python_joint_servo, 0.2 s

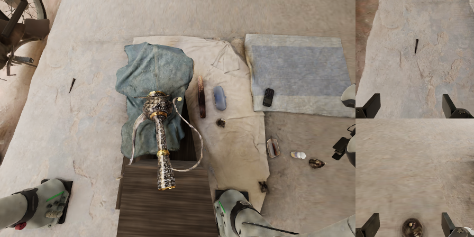R joints -19 52 -35 -86 -9 87 134, 251 -938 121, -83 13 -55, 11 99 7, 87. L joints 4 -63 5 -162 1 126 7, 353 525 390, 47 0 -88, 1 -100 1, 88. Camera 298 -197 685, 20 3 -98, 5 -100 -2
right.servo_j([-0.326, 0.901, -0.615, -1.495, -0.156, 1.515, 2.338])
right.gripper.move(0.087)
left.servo_j([0.076, -1.107, 0.085, -2.825, 0.017, 2.197, 0.116])
left.gripper.move(0.088)

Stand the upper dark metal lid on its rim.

right.servo_j([-0.324, 0.896, -0.614, -1.505, -0.155, 1.520, 2.340])
right.gripper.move(0.088)
